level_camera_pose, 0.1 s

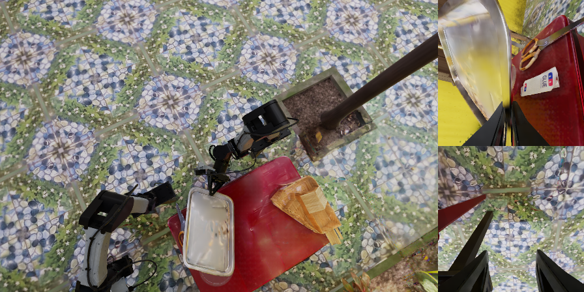R -369 1000 -256, 0 100 1, -90 1 -44, 49. L -31 1004 25, -33 18 -92, -35 88 30, 8. Camera 1116, 0 98 22, 100 0 0
R408750186500600501410501456049 L492751256467518408465588530008

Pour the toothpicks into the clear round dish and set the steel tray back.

L493751257466517408463588530000
